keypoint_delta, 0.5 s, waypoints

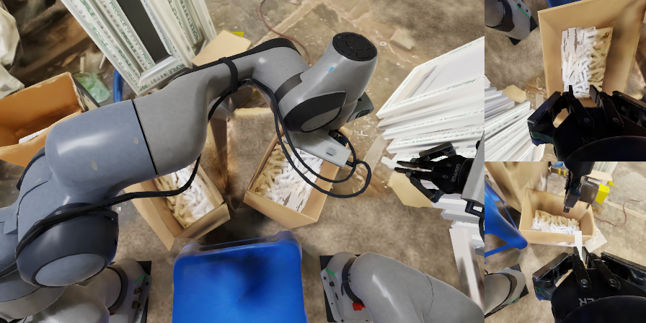R 387 541 162, -50 77 39, 41 -18 89, 14. L 203 622 239, 9 99 -11, -87 13 47, 40. Camera 908, 0 95 31, 100 0 0

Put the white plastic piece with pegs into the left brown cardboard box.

R503496499510499516500505491 L517574507487497491480503496
